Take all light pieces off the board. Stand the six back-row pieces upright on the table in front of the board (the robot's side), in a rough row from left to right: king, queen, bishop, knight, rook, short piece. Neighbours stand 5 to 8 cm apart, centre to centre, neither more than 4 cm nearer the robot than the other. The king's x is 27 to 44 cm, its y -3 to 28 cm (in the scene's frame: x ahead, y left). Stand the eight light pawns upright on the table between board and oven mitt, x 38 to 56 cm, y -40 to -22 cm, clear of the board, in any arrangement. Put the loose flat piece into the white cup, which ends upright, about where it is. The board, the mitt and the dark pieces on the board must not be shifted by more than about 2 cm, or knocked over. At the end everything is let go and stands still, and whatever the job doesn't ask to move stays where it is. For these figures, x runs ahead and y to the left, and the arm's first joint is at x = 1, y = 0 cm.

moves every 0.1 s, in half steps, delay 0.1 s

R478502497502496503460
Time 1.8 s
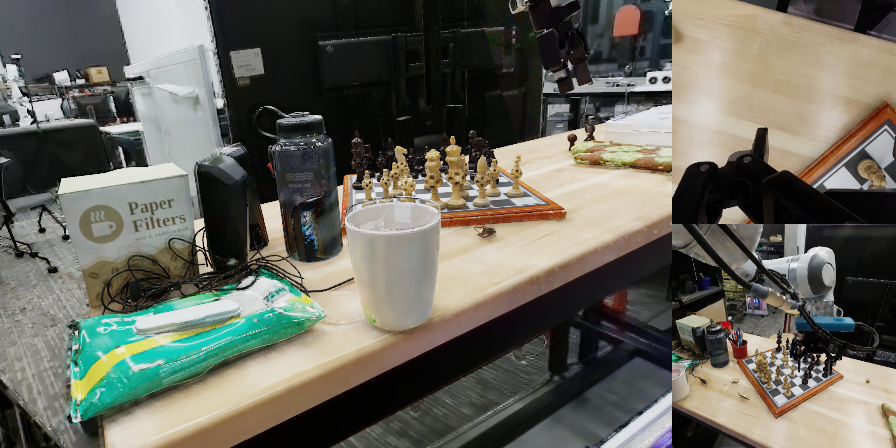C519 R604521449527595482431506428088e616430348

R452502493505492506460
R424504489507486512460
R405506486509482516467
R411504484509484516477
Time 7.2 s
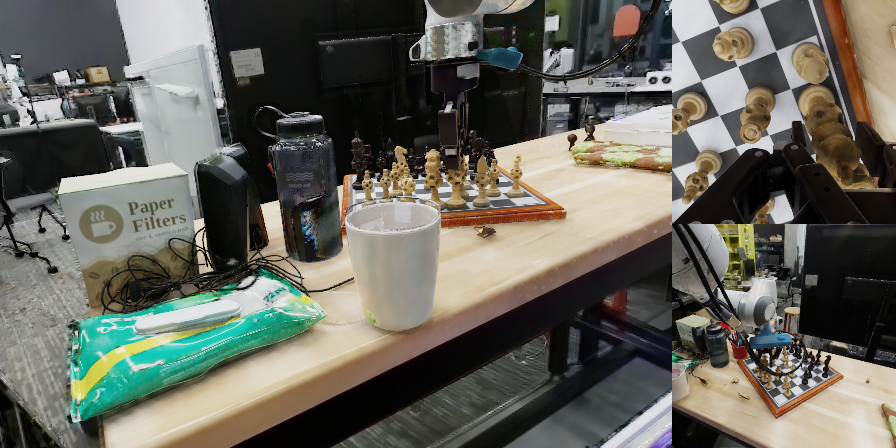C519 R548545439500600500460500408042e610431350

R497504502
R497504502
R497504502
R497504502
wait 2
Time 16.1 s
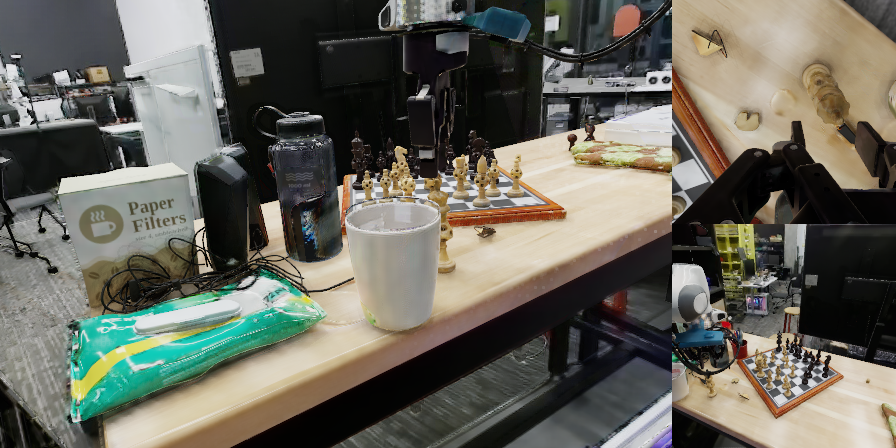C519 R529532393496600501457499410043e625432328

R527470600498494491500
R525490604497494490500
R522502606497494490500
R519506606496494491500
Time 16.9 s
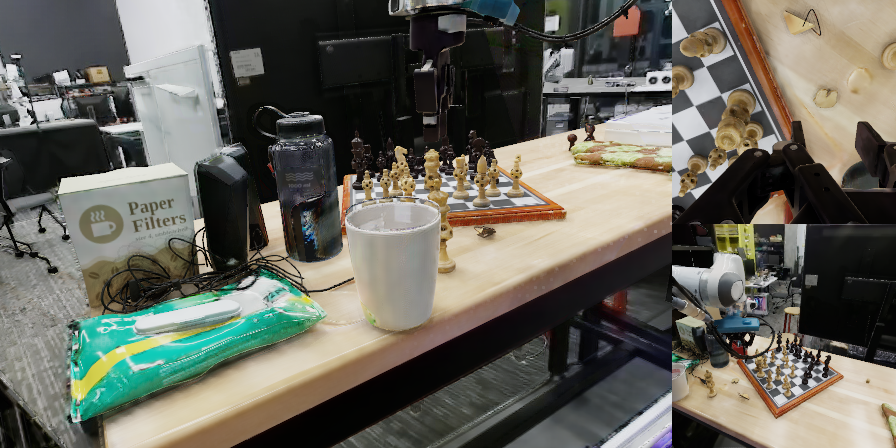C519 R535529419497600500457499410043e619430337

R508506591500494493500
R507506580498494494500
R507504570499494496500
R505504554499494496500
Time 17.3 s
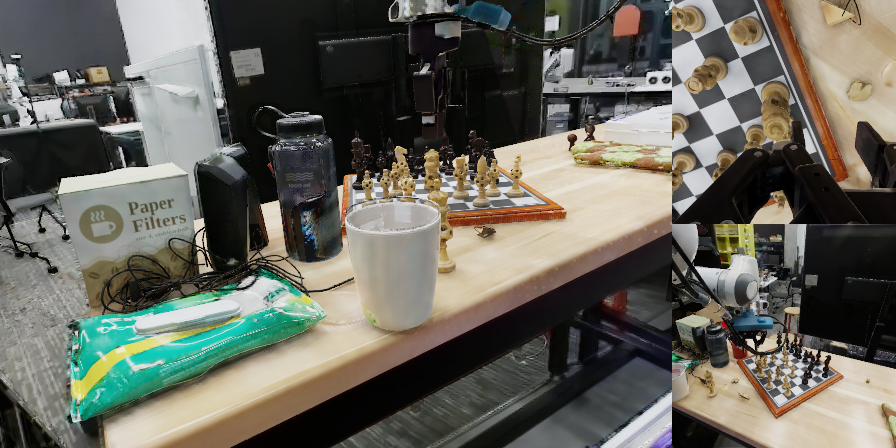C519 R537530429497600500457499409043e614430343

R505506546501494494500
R504508539501494494500
R504510539501496494500
R504512539501496494500
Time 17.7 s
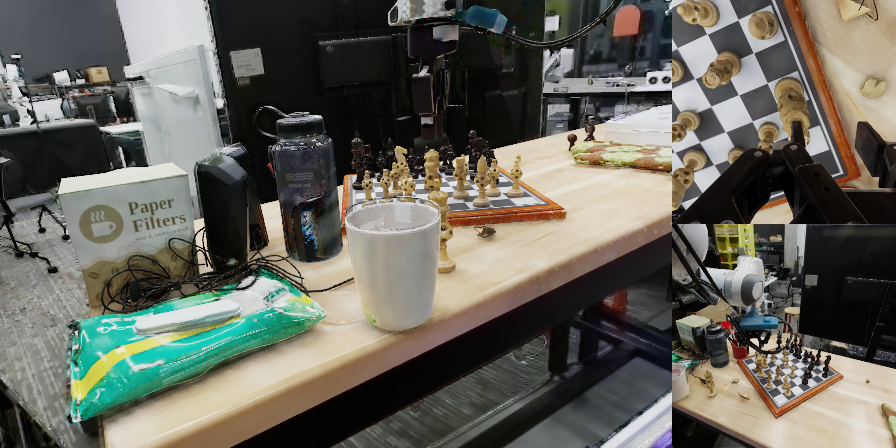C519 R537531433498600500458499409043e612430346

R506514541500496497500
R506514541500494497500
R506512538500494497500
R504508532500494497500
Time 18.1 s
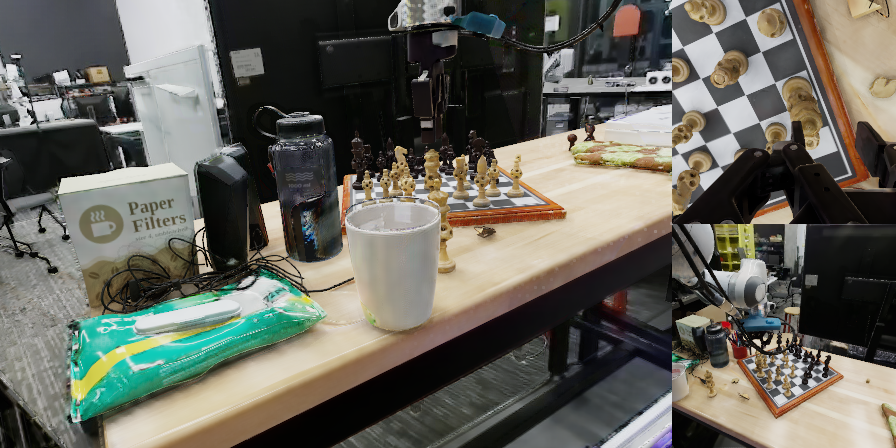C519 R537533436498600500457499410043e611430347

R503504528500494497500
R502502523500494497500
R501500522502496496500
R503500520
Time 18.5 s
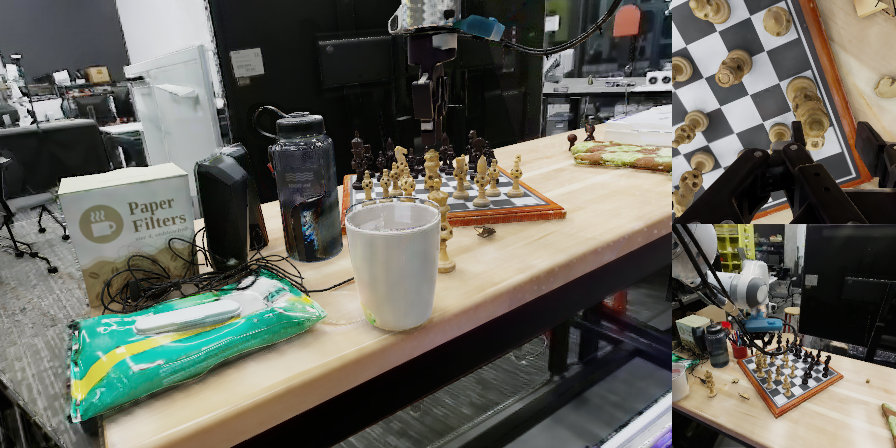C519 R538533437498600499458499409043e610431348

R503500520
R502502519
R501502512
R499502506
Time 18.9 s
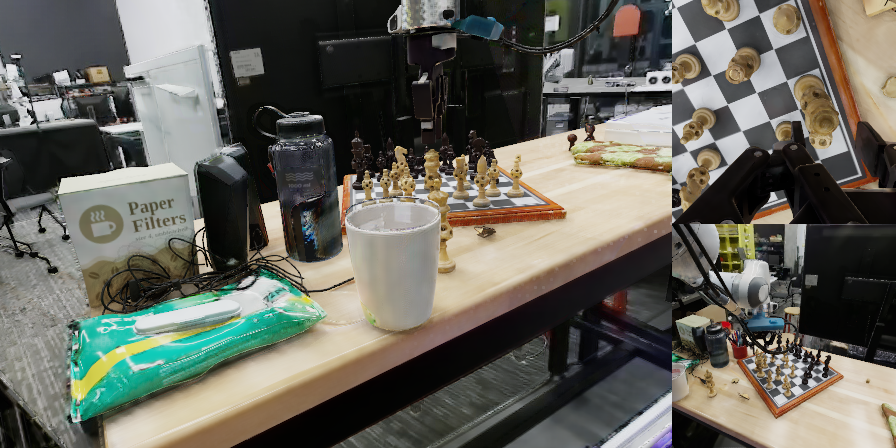C519 R538533439499600500459500409043e610431349

hold
hold
R502498496
R505498496
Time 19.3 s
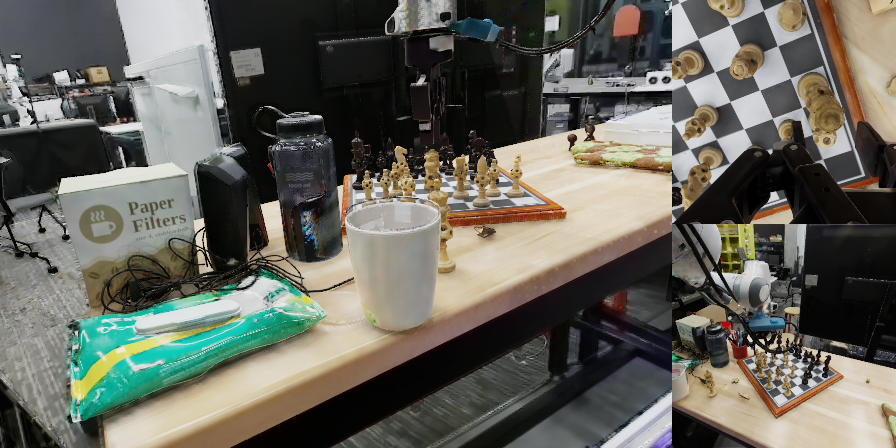C519 R537534440500600501459500409043e609431350

R505498496
R505498496
R504498495
R504498495
R504498495
R502514493
R502530493
R501544494
R499552496
R496552501
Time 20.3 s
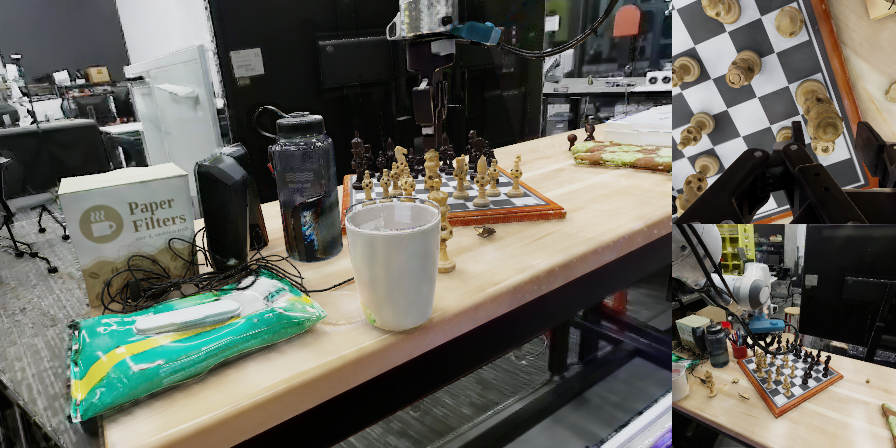C519 R539536439501600499459500409043e608431351

R494546505
R492540506
R492534506
R492532506
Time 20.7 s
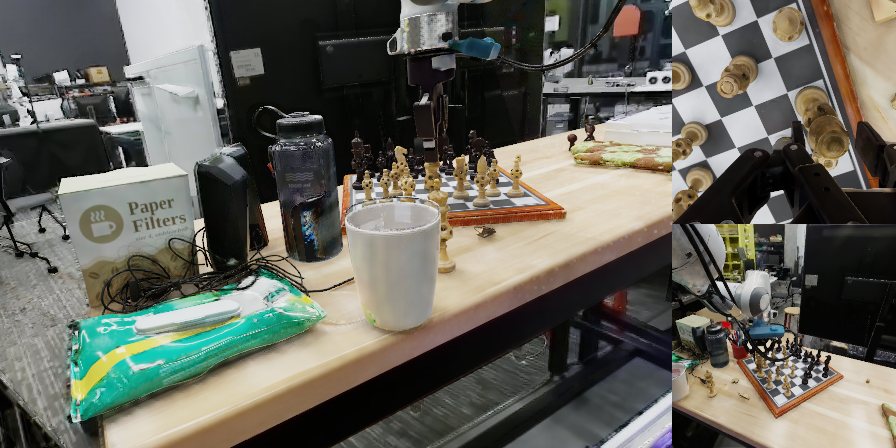C519 R539542438501600498459499409043e607431352

R494532505
R494532505
R494526505
R494520505
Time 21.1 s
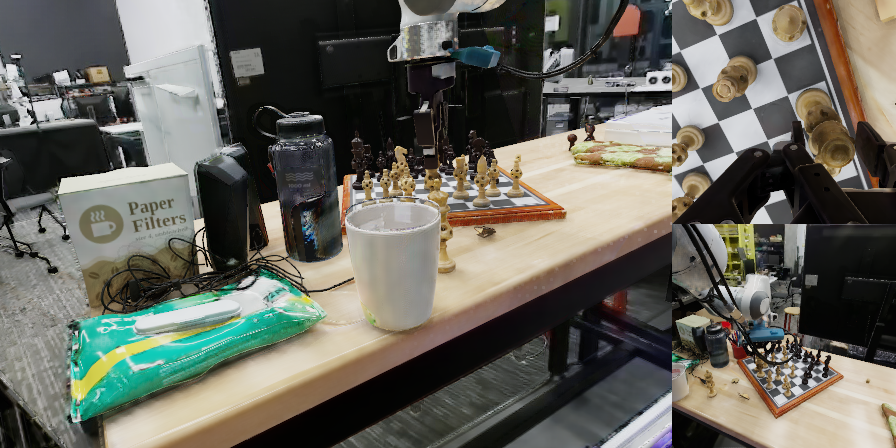C519 R539545438501600498459499409043e606432353

R494516505
R494512505
R494512502
R496508501
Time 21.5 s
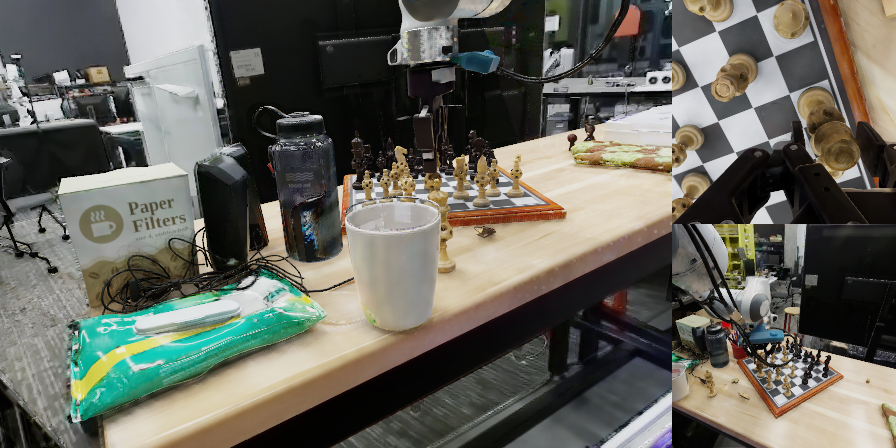C519 R538546439500600500459500409043e606432354

R497504500
hold
hold
hold
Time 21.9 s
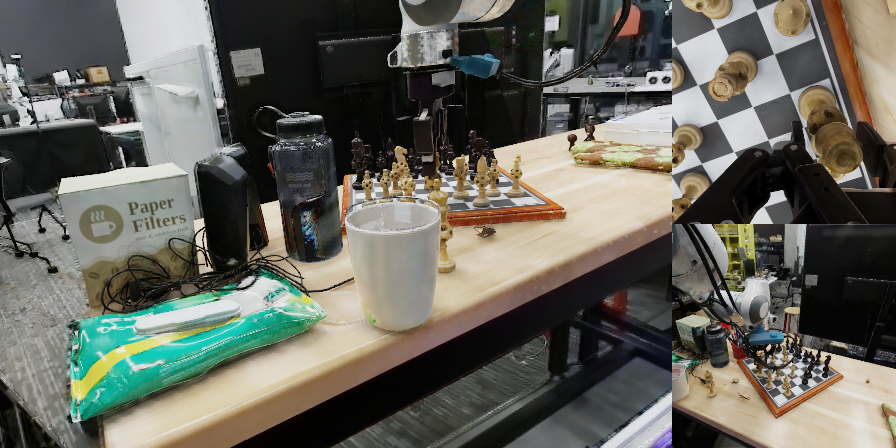C519 R538547439500600500459500409043e606432354

R500498500498500501460
R500498500498500501460
R500498500498500501460
R500498500498500501471
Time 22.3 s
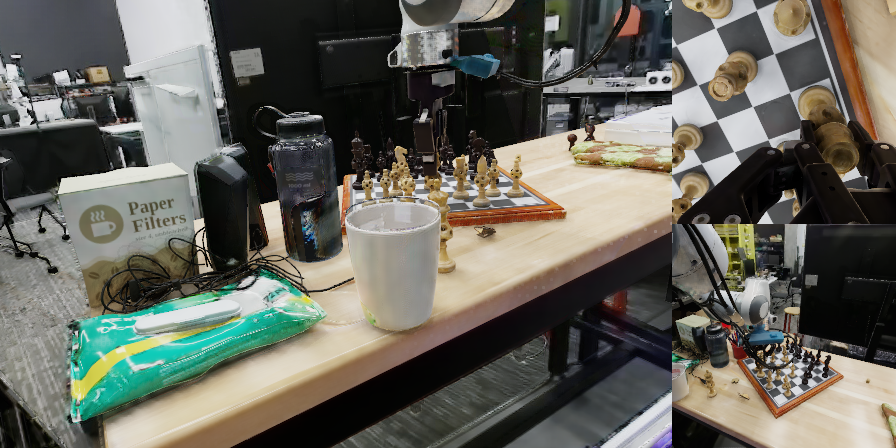C519 R538547439500600500459500409029e606432354

R500498500498500501473
R500498500498500501473
R500498500498500501473
hold
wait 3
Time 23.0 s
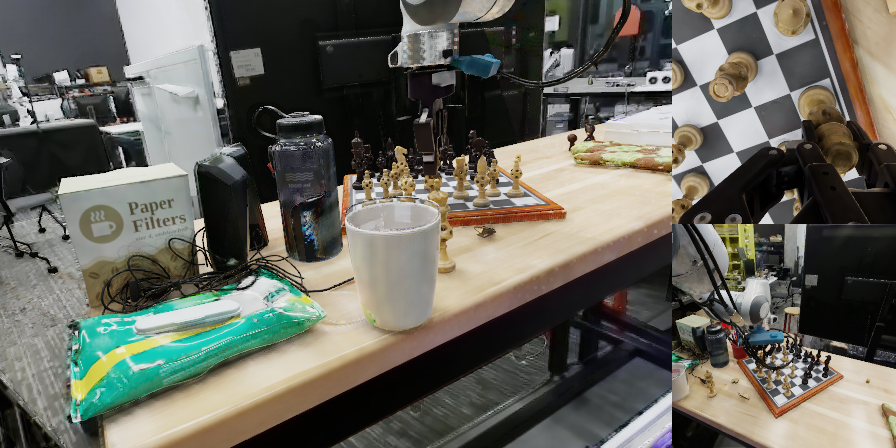C519 R538547439500600500459500409028e606432354

R498478494
R500458490
R504446462
R508442434
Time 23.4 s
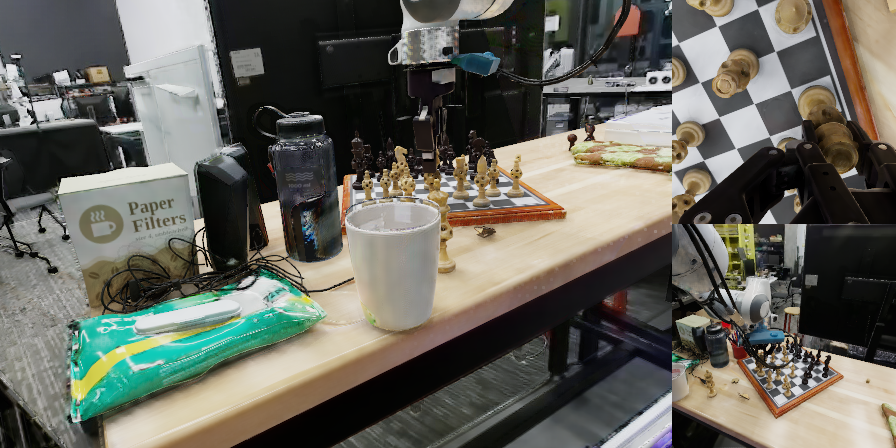C519 R538545439499600500459500409028e607431353

R510450427
R514466409
R521482397
R524492385
